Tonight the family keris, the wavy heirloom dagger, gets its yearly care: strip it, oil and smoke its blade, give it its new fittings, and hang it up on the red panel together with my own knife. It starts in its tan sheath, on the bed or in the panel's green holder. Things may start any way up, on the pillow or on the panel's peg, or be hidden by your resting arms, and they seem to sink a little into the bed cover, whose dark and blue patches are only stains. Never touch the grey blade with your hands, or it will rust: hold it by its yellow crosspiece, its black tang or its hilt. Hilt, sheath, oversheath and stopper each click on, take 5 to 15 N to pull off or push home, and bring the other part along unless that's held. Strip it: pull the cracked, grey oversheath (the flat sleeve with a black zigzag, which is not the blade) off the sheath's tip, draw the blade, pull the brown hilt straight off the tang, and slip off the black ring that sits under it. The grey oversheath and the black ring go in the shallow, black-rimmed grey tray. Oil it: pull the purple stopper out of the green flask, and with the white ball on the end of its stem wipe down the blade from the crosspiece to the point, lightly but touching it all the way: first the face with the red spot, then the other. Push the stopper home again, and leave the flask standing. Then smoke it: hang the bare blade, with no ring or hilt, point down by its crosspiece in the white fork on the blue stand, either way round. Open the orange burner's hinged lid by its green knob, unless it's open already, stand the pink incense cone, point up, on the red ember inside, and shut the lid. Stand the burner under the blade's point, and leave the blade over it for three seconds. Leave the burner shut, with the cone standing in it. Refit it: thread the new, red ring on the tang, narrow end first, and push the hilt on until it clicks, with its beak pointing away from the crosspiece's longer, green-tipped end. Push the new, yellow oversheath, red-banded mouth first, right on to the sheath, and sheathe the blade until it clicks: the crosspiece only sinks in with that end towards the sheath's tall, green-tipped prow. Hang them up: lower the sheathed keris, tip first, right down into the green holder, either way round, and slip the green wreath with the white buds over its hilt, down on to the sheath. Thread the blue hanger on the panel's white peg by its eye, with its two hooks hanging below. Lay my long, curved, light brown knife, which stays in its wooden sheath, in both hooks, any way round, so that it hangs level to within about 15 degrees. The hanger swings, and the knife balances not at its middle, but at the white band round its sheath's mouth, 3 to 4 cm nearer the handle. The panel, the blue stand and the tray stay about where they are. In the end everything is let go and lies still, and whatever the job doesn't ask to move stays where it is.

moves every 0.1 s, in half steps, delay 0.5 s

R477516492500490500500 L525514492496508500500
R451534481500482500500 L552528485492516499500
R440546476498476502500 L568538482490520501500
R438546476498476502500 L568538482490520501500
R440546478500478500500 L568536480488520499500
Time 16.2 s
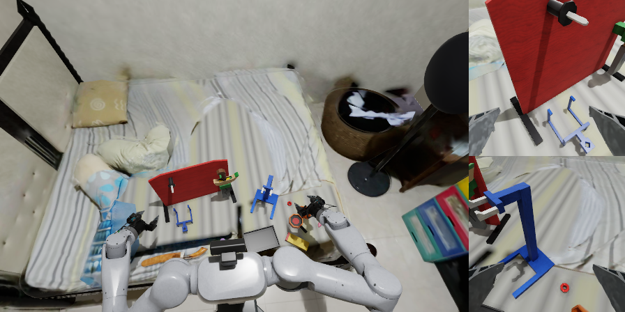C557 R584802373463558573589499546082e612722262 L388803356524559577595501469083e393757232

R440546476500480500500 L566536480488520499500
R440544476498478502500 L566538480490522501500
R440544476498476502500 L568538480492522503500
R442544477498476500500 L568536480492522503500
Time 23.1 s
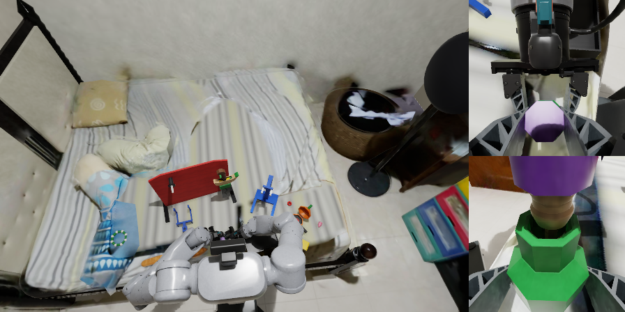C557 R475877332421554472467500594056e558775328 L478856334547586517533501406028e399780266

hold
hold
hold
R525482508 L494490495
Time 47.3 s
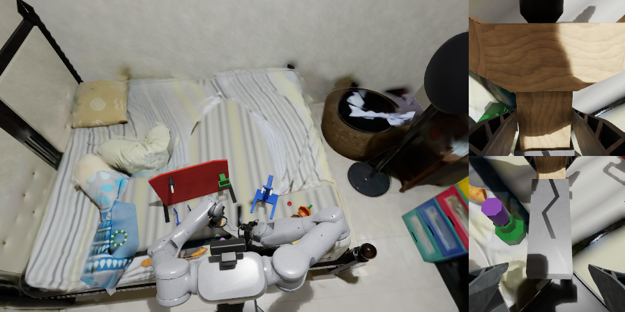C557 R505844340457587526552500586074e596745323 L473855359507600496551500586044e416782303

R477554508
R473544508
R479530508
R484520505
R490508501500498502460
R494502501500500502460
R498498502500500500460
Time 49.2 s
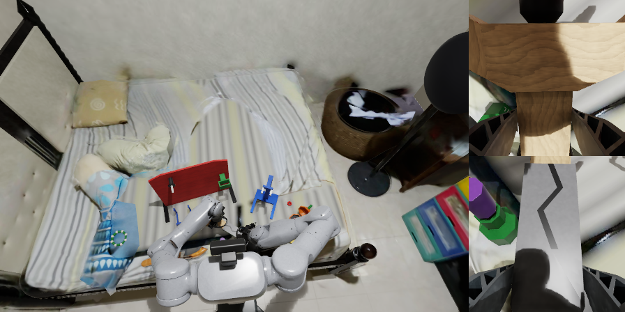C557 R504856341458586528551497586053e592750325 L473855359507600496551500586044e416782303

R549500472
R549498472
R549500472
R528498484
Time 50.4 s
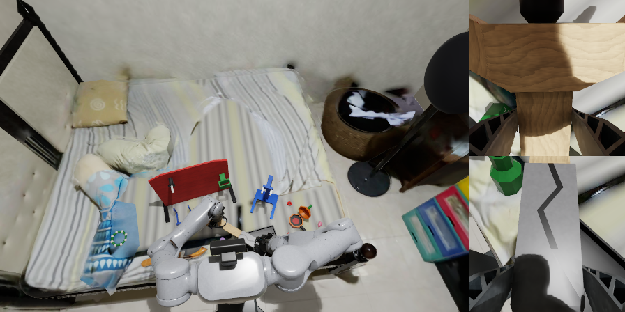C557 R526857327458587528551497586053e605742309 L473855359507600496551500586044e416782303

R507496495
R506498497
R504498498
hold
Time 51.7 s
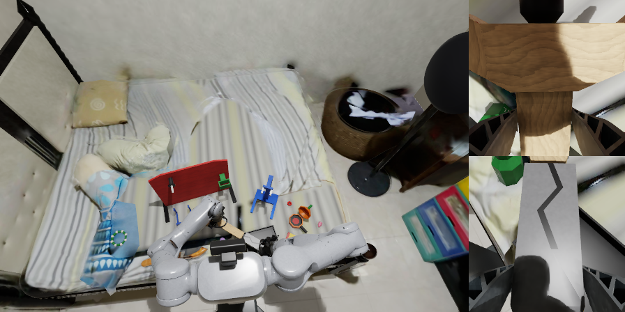C557 R530856325458586528551497586053e607740306 L473855359507600496551500586044e415782302

R509508513503484506490 L501490508514510501490
R518514528507470513490 L500480518528518503490
R536522543509466507490 L503478516532524503490
R534520543510464505490 L501480512532524505490e461480492
R528520543508462503490 L503480512532524505490e460476494
R528520543506462501490 L499478516532524505490
R528520545502462496490 L500476518532524503490
R528520547503460492490 L501478514532524505490
R524518548501462490490 L501482510532524505490
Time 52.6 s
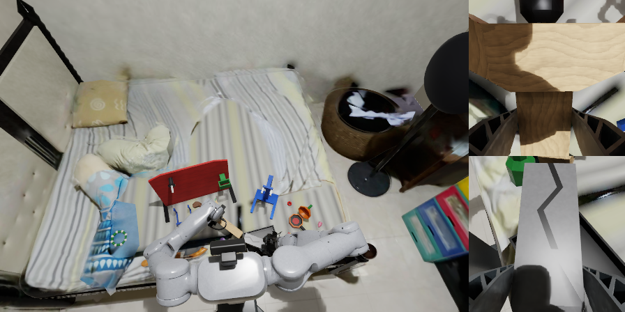C557 R534859330445581519529497596053e607739307 L473851364506598517563483576044e410780300

R524518546497464486490 L503482510532524503490
R518530542499468486490 L501484508532522505490
R513540537499474488490 L503486508532522505490
R504550518499486494490 L503488506528522503490
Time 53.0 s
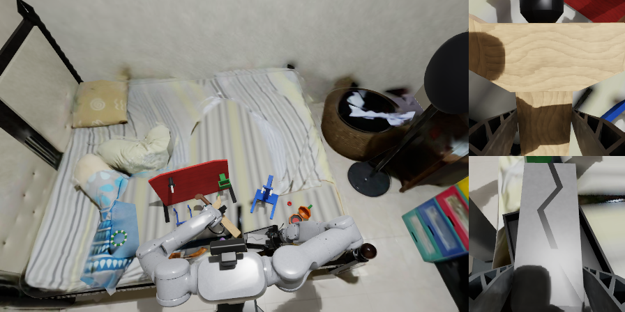C557 R540863338443582502497496600053e602740315 L473845369508591542576467556044e403776298

R499550508 L500490504524518504490
R498544498 L500494502520514504490
R498534498 L506492503518520504490
R496528500 L503490506520528506490
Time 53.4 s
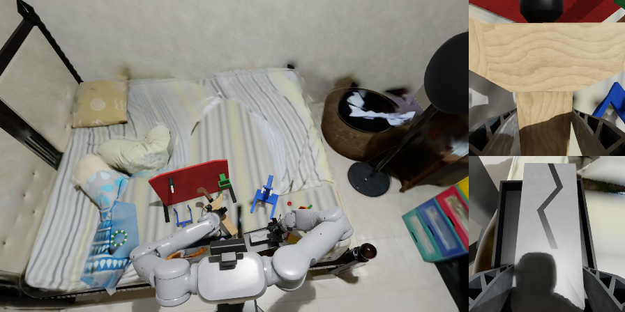C557 R544869345451587490477498597053e596744323 L474840373514579560584459534044e398774294

R498518502 L499494506512520505490
R498508502500500500514 L495494506511520507490
R498502504500500500511 L503490508516526505490e487490489
R498500502500500500510 L497494506512518505490e491494489
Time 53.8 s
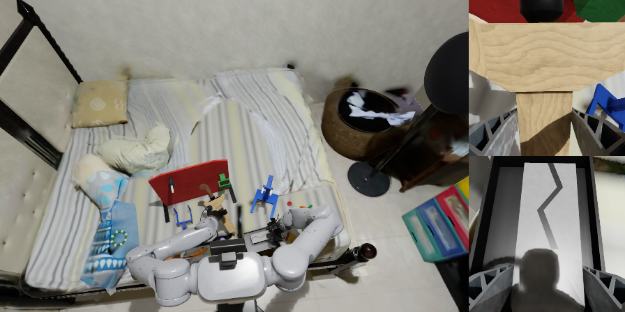C557 R544876345452587489476499597053e591748326 L475838374520570568588457519044e395772292

L495498506510516505490
L501494506514522505490
L497494506514522505490
L499496506513522507490
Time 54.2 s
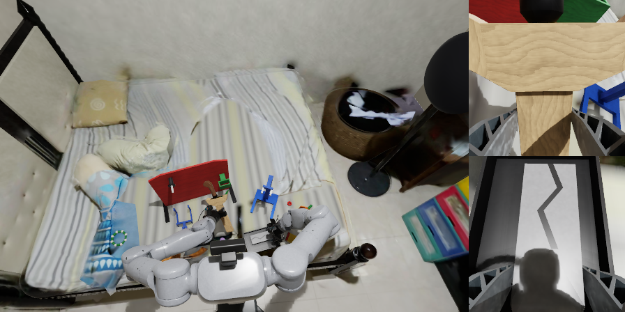C557 R544879345452587489476499597063e590750327 L475836376530563571592460497044e392769291

L499496508515526507490
L499496506512522505490
L496500504506508505490
hold
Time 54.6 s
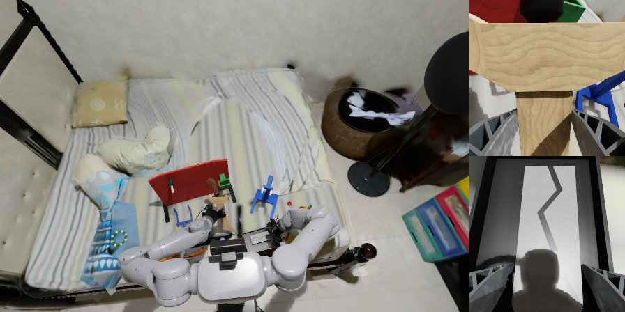C557 R544879345452587489476499597063e590750327 L476835377539558572591464480044e390767290

hold
L504498498
L504498498
L504498498
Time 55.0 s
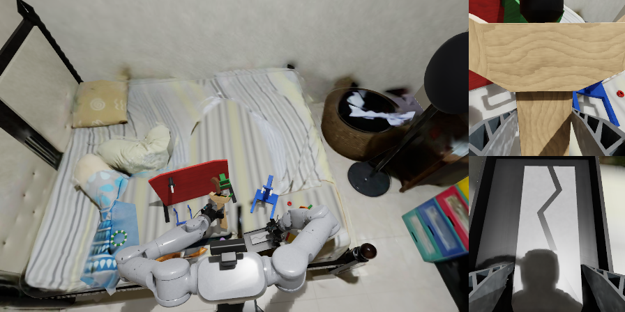C557 R544878345452587489476499597063e590750327 L476834378545555571589469468044e389765290

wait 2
R504476502 L504496502508516503490
R510452503 L506494505518530506490
R516432505 L495498508517528508490
R516426505 L493500507515524507490
R510436505 L497498506513520507490
R506466505 L495500506515524507490
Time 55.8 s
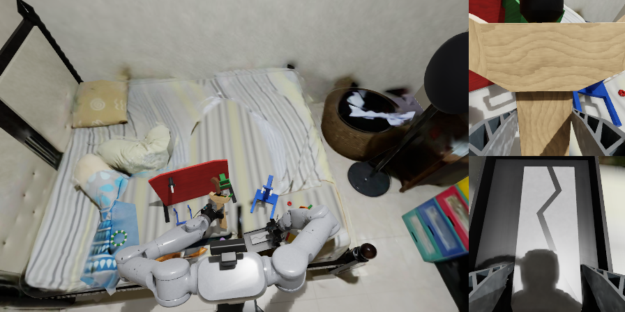C557 R544877345452587489476499597063e591748326 L477833378548553570588470462044e389764291

R504490500 L500500504517530508490
R504500496 L495502508515530513490
R504500496 L497502508510532517490
R504500496 L501500506508532521490
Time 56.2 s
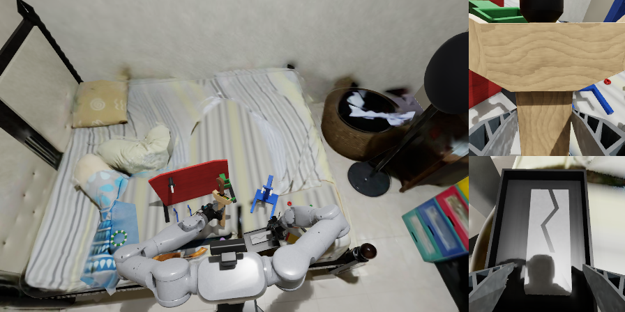C557 R546864345452587489476499597063e596741323 L477833379558548565580480443044e388762292

L503502506508532523490e506496521
L508502503506532521490e508498521
L505500507506530519490
L505502507508532521490
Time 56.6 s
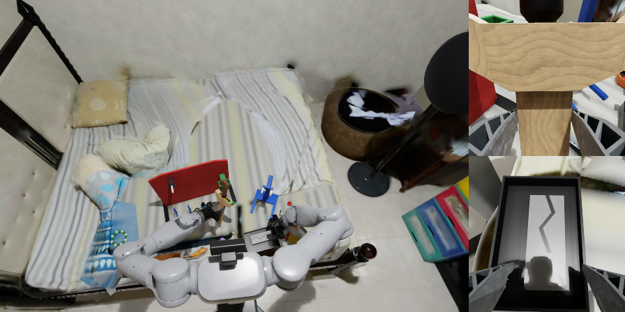C557 R546863346452587489476499597063e598739322 L478833379569547555565493425044e388761295

L506506503508532521490
L506508501506532521490
L506508499506532523490
L506510499508532523490
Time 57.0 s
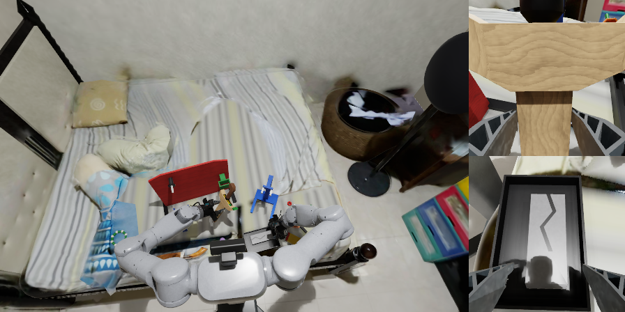C557 R547863346452587489476499597063e598739322 L478834378572556541546505411044e389759299

L508510499508532521490
R485478485504498496500 L506512497506528519490
R471456471509496493500 L506510497504526518490
R466452473509496495500 L506508497503520514490
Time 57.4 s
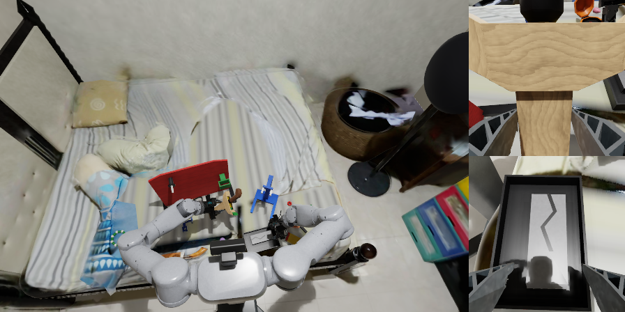C557 R547863346452587489476499597063e598739321 L479836378570566527522516404044e392757306

R464452479511496495500 L506510499502514518490e518502518
R460450476513496491500 L505514494502514526490e520502520
R462454478511496495500 L512508495502512520490
R457454484511494493500 L513508493502512520490
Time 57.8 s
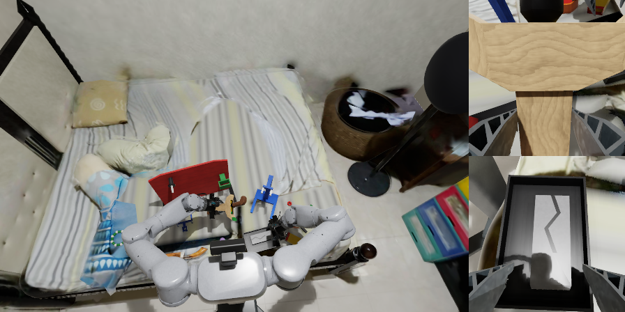C557 R543858341456589491474497596063e601736319 L479839376563576515497522402044e396755312

R453454488513494487500 L505516490502514526490
R449458487511492491500 L509512491500512520490
R468478495518458498500 L511516491502514524490
R490494503528424501500 L505524488503518532490
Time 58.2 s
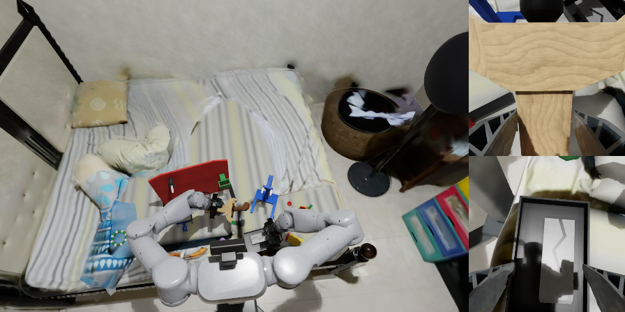C557 R537851337460592495470492595063e604732315 L480842376553584511486522404044e399754316

R500498500530412501500 L511526485501520534490
R500498502532412499500 L509524487501518534490
R500500502532414499500 L509526487503518534490
R496498500530412501500 L507526487503520536490
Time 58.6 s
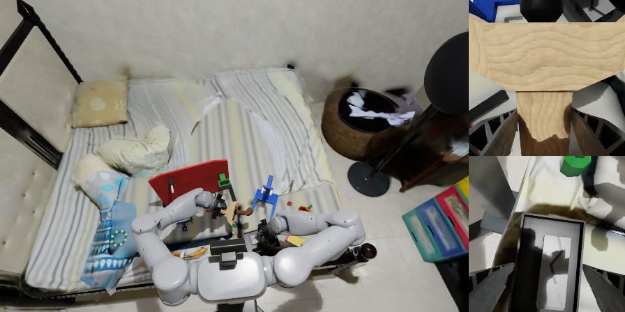C557 R530844335466594500449482584063e604729315 L480846373535593508471519406044e405753322

R498498500530412499500 L507526485503520536490
R498498502530412499500 L507526487503520536490
R498500500530412501500 L507516491502512520490
R498500500530414501500 L506506499501504506490e514508501
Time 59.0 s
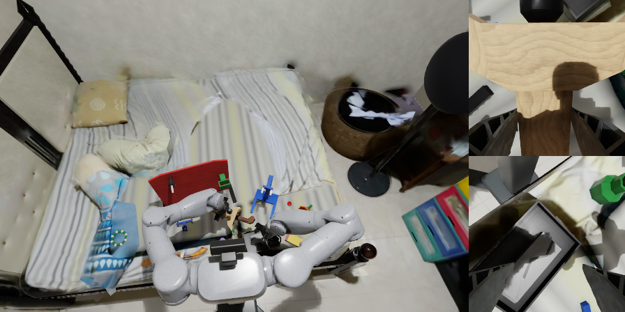C557 R530844335466594501413469539063e602726319 L481851371515599506458512410044e415752328

R500500500530414499500
R498498500530412499500
R473496514523444492500
R449492527515478485500
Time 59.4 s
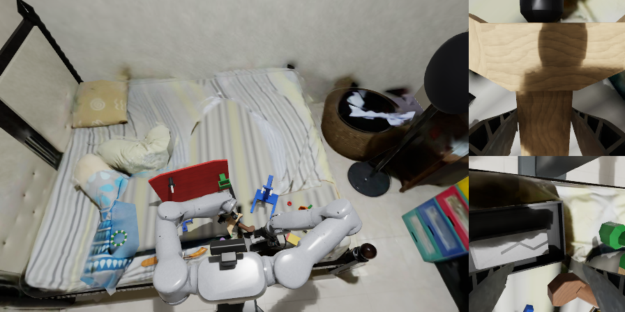C557 R530844335466594501413469462063e598722323 L482855368494600507445502417044e426751333

R431490530511488487500
R446494517507490491500
R458502520507492493490
R468506525507494493490
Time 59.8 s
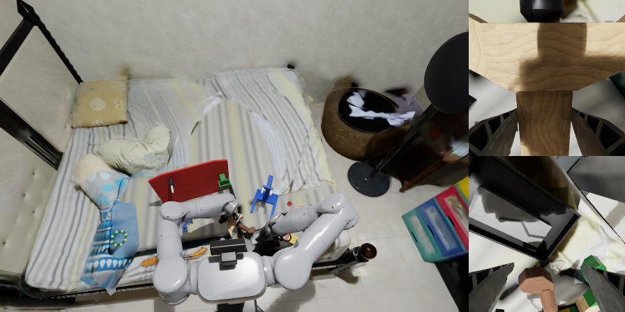C557 R528843338470595503439484422063e592719330 L482855368494600507445503417044e427752334

R470506525505494494494
R476506520505496494500
R480506518505498494500
R483506512
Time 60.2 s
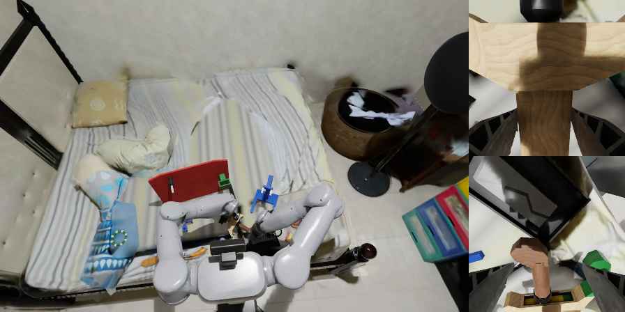C557 R519842342476597507442492419060e583720337 L482855368494600507445502417044e427752334

R487504511502498498500
R489504509
R489502507
R491502509500498498500
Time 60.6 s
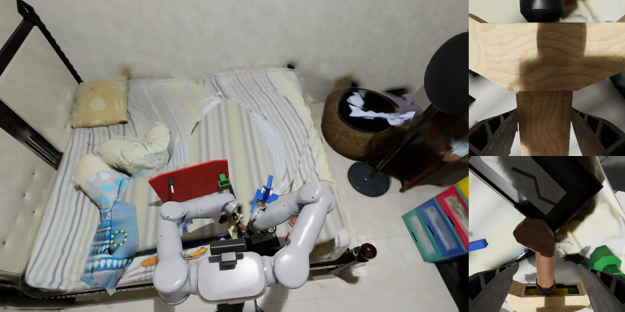C557 R514843346480598510444497417054e577721341 L482855368494600507445502416044e427752334

R491502509
R489502509502498498500
R492502503
R494502499
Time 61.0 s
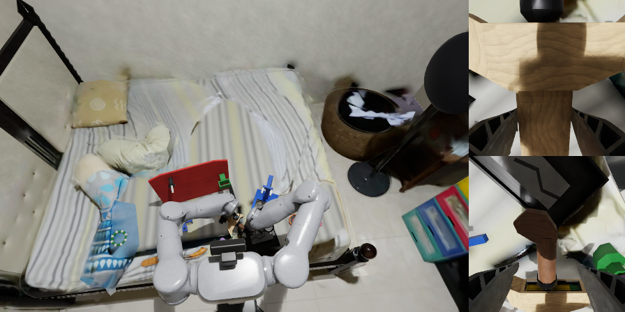C557 R512844348482598511445499417054e574722342 L482855368494600507445502416044e427752334

hold
hold
hold
hold
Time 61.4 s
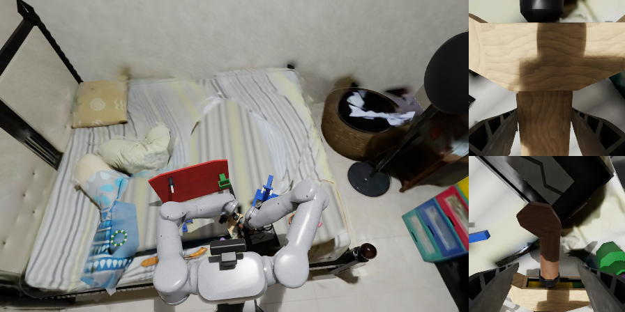C557 R511844350483598512446500416054e573722343 L482855368494600507445502416044e427752334

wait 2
R500526502
R498552504500502498500
R496558500
R494552499
R494536501
R496526500
R496512498500500502460
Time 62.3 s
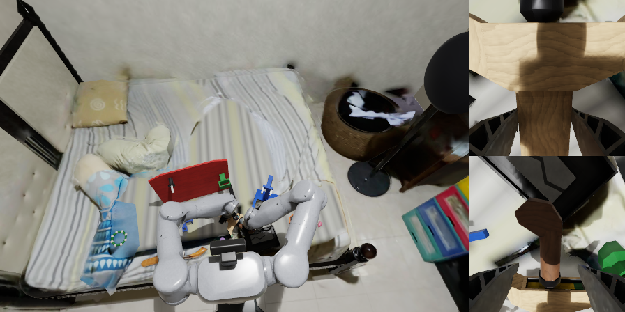C557 R511850351483598512445501417054e570726344 L482855368494600507445502416044e427752334

R498504498500500500460
R500500498500500500460
R500500500500498500476
R500500500500498500476
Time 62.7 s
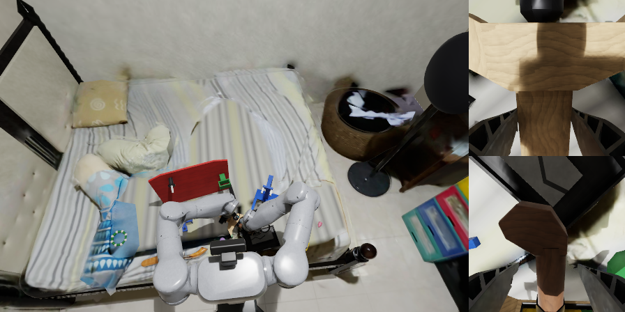C557 R510857351484598512445501417054e567731345 L482855368494600507445502416044e427752334

R500500498498500500476
R511500493
R519500488
R528500482
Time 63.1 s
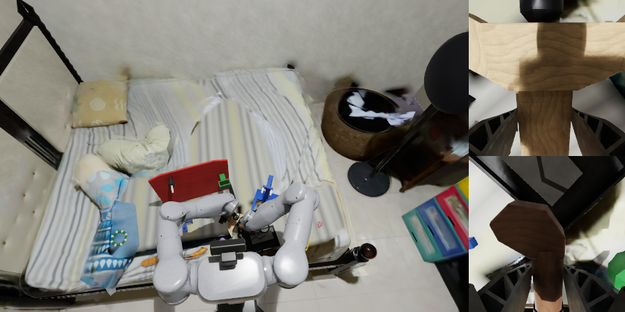C557 R510857351483598512445501417024e567732346 L482855368494600507445502416044e427752334

R532502479 L496500502
R534500479
R534500477
R547498470
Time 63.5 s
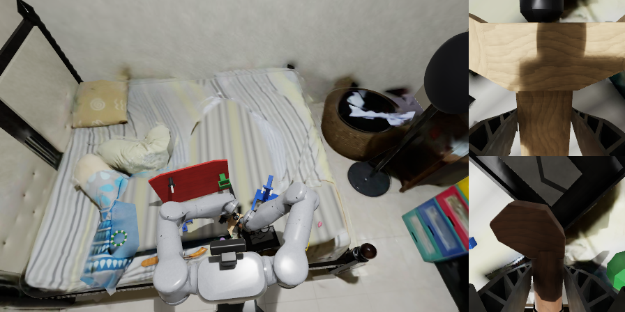C557 R510857350483598512445500416024e568732345 L482855368494600507445502416044e427752333

R560498461
R555498465
R555498465
R560498463
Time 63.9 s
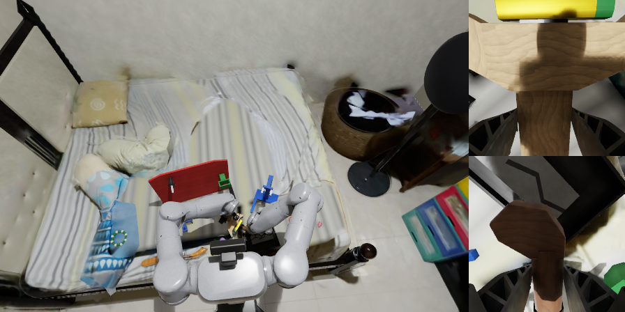C557 R516857346483598511445500416024e572731343 L482855368494600507445502416044e427752333

R556500463
R553498465
R558498461
R552498463
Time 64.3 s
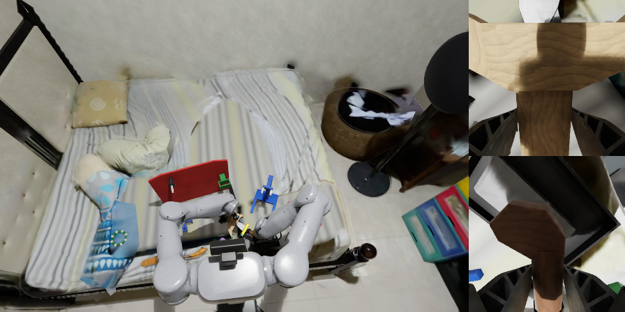C557 R527857340483598512446501416024e579729340 L482855368494600507445502416044e427752333

R552498463
R551498465
R551498465
R528498478
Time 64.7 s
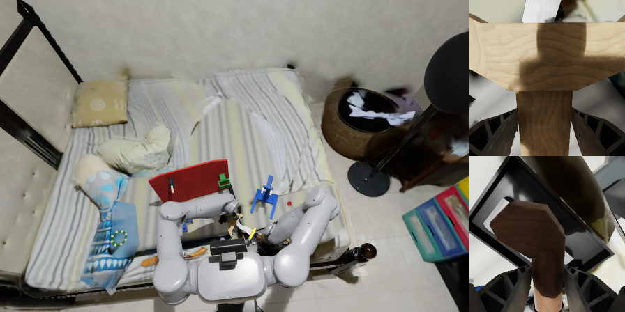C557 R538857333483598512446501416024e586727335 L482855368494600507445502416044e427752333

R522498482
R522498482
R524498480
R517498486
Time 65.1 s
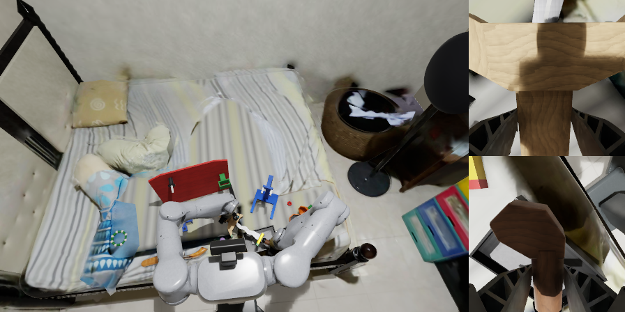C557 R549857325484598511445501416024e592725330 L482855368494600507445502416044e427752333

R513498487
R509498489
R507498491
R507498493
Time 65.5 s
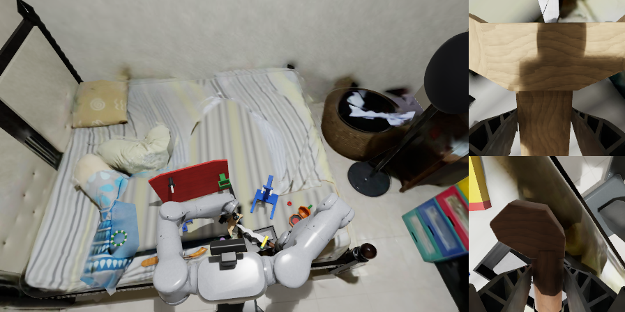C557 R553857323484598511445501416024e594724328 L482855368494600507445502416044e427752333

R507498493
R507498493
R505498492
R503498494
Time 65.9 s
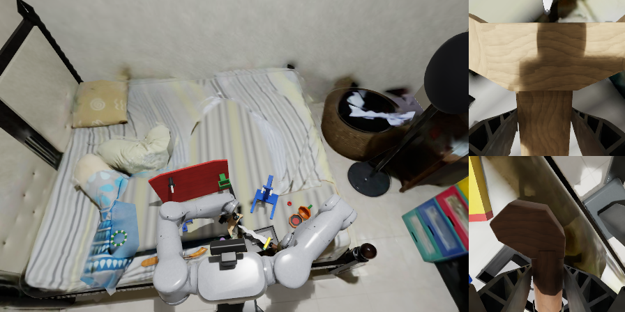C557 R556857321484598511445501416024e595723327 L482855368494600507445502416044e427752333

R498500498
R496500498
R496498498
hold
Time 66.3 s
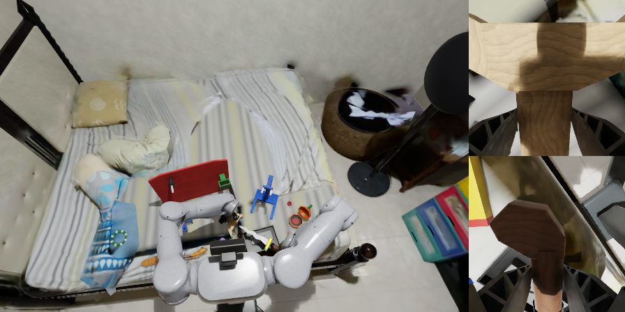C557 R558857320484598511445501416024e596723326 L482855368494600507445502416044e427752333

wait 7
L494512497496486496490
L487522493493470489490
R489490511491508509490 L481530492493464489490
R478478520480518518490 L481530490495464493490
R478470540480522518490 L483530488494464495490
R480470542480522518490 L485530489494464497490
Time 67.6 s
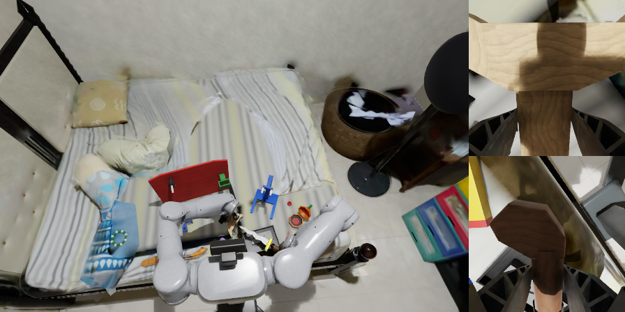C557 R557857319483598511445500417024e597722325 L481856368495600506448502415044e426753333

R478470540478522518490 L483528490496462500490
R478470540478522518490 L485528491498462504490
R476470540478522518490 L483530490497464506490
R478472538478522518490 L487530489499466508490
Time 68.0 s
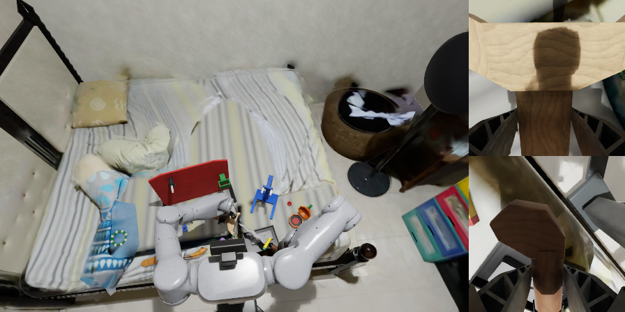C557 R553853321474596501438484424024e597719324 L478861367499600501471501404044e423758329

R476472538478522520490 L493534489499468508490
R479472536478524520490 L497538490497472508490
R479474532478524518490 L501548492498484504490
R477474530476522518490 L509556495
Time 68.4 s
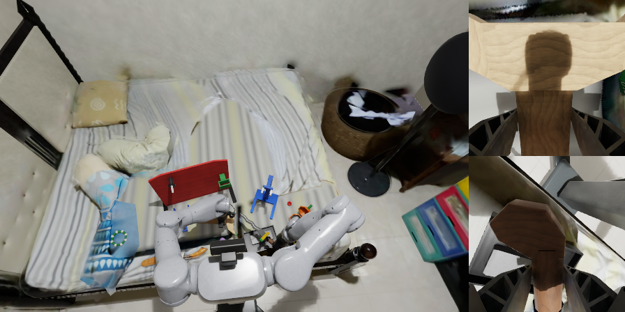C557 R548847326460591489431461439024e598716322 L473867365496600499498499400044e423764326

R477474530478522520490 L509546495
R479476530480522520490 L509530495
R480476526478522520490 L506514499500502500514
R480476526478522522490 L508506497500502498513
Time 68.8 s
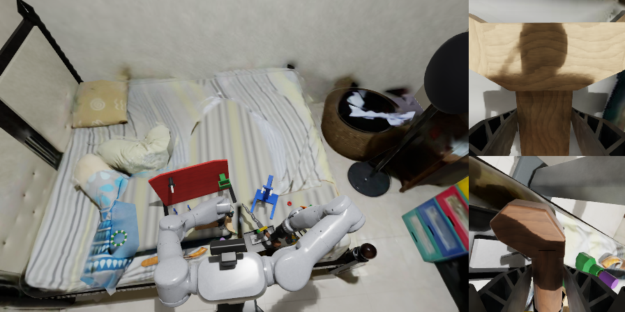C557 R542841332444581482429442459024e598716322 L470874364490600498517499401044e427769324

R478476526478522522490 L508502497500500498512
R478478526478524520490 L506502497
R478476526478524520490
R478476526480522522490
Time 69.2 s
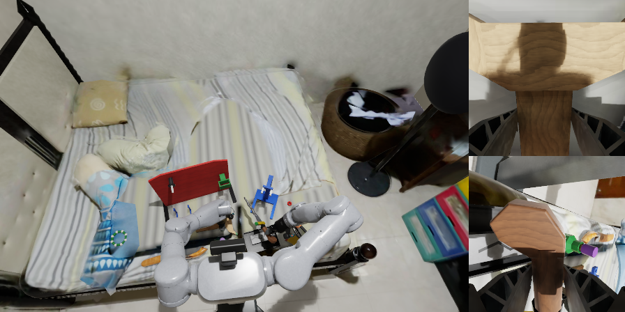C557 R537835338429568480435427481024e598719323 L470881364490599497517499401044e431772322

R478478524480522522490 L506472499
R480478522480520520490 L508442499
R487488515487512513490 L505448507
R484486519487514515490 L505448511503500488500
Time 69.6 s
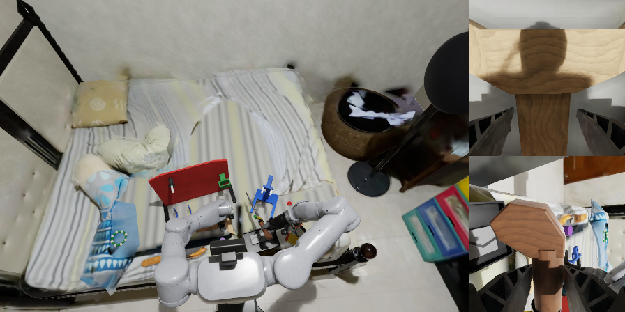C557 R532829343416552484446416504024e597723324 L471881364491600498517499401056e430772322

R478476522480520520490 L505438511506500480500
R476474524478522522490 L504432518509498471500
R476476524478524522490 L507436517509496463500
R476476526478524520490 L503438516510494461500
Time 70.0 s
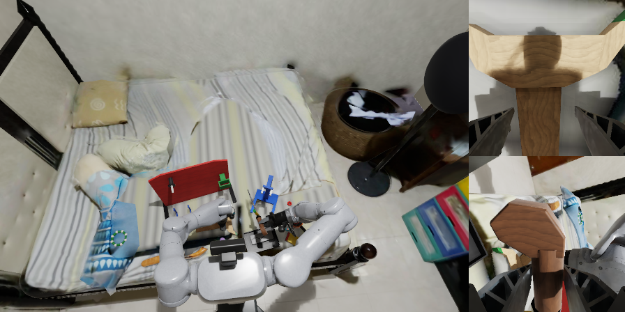C557 R528824347408539490460411521024e597727325 L472874364491600497517499401056e426769323

R476476524478524520490 L501438512509496463500
R474472524478526520490 L501440512511496463500
R474472522478526520490 L503444512512496461500
R476472522480526520490 L501446510509496463500
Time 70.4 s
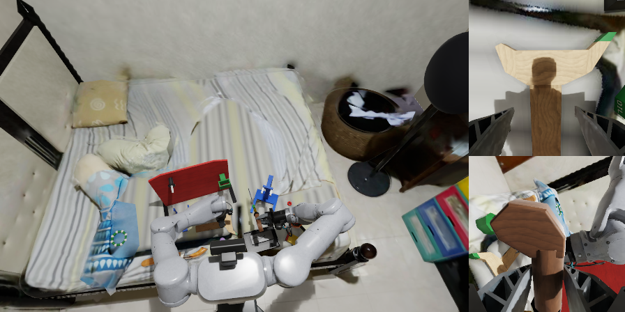C557 R523819352403523500479410539024e596731326 L475861366511599502518500402056e414766320

R476474522478526520490 L499444512509496463500
R474474522478524520490e493502507 L501442514509496463500
R474472522478524520490e491502509 L499444512509494463500
R472472522478524520490 L501444512509494463500e478506456
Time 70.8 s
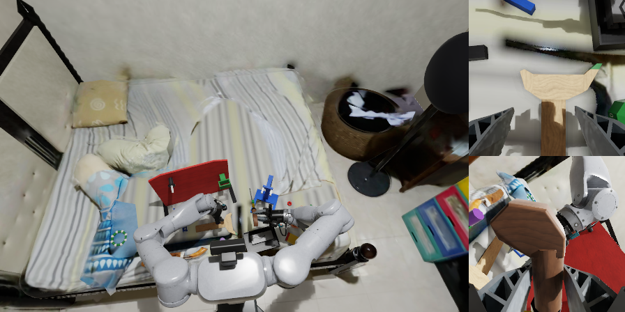C557 R519813358402511517500416554024e596733325 L476849369538592510520502402056e401764311

R472470522480524522490 L501446512509496463500
R472472522480524522490 L503444512509496463500
R472472522478524520490 L499444512509496465500
R472472522478524518490 L499446512509496463500
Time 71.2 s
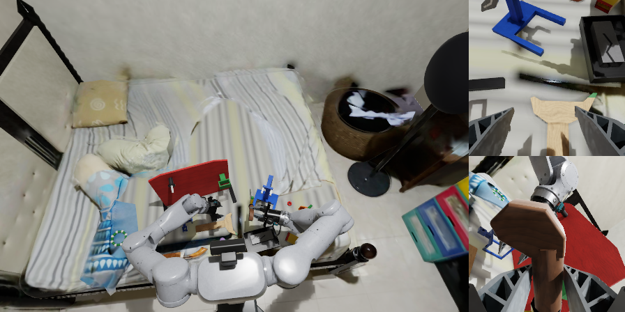C557 R514808364406501535523427564024e596734326 L478836372562577517523503403056e394763302

R472470522478526518490 L499448512509496463500
R470468523478526516490 L499450512507496465500
R470468523476524516490 L501446512507496465500
R472468522479522514490 L503450512509496467489
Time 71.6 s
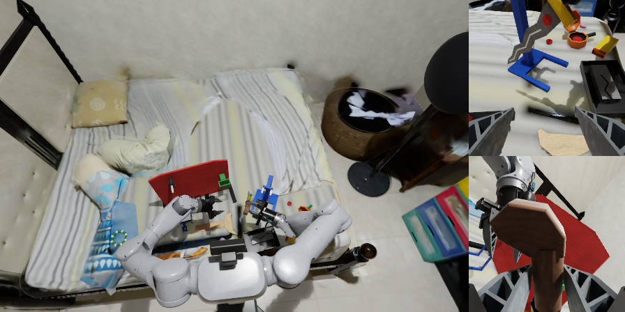C557 R510803369415495552545442567024e595734327 L479824374579556524526504404056e391764296

R474472516483518510490e498498504 L505458509507498470489e513524489
R479476512487514509490e498500502 L505466507504498476493e513524491
R487484509491508507490 L505478507503498486500
R489490507491508505490 L506482503503498488491
